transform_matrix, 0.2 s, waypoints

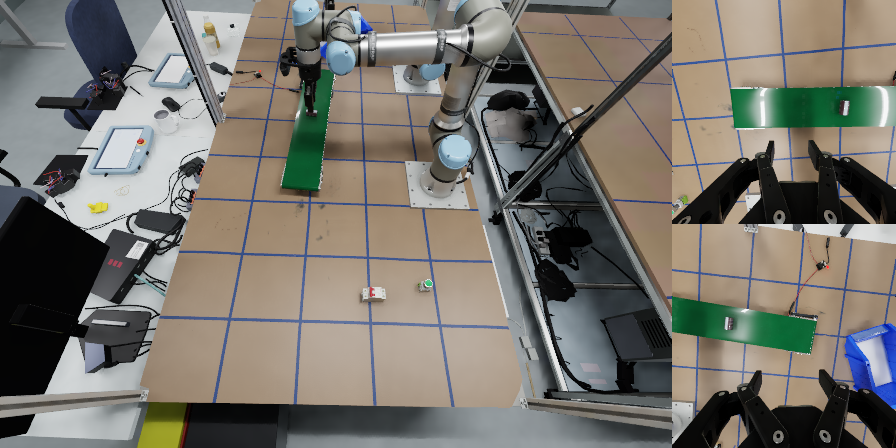R 494 -206 352, 6 -1 -100, 11 -99 1, 87. L 543 241 297, 0 0 -100, -7 -100 0, 55. Camera 465 1135 1015, -2 -48 -88, -100 -1 4
right matrix: 0.992 0.110 0.057 0.494 0.111 -0.994 -0.009 -0.206 0.056 0.015 -0.998 0.352; gripper: 0.087
left matrix: 0.998 -0.069 -0.002 0.543 -0.069 -0.998 0.001 0.241 -0.002 -0.001 -1.000 0.297; gripper: 0.055

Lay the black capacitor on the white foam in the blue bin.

left matrix: 0.998 -0.069 0.001 0.542 -0.069 -0.998 0.002 0.245 0.001 -0.002 -1.000 0.302
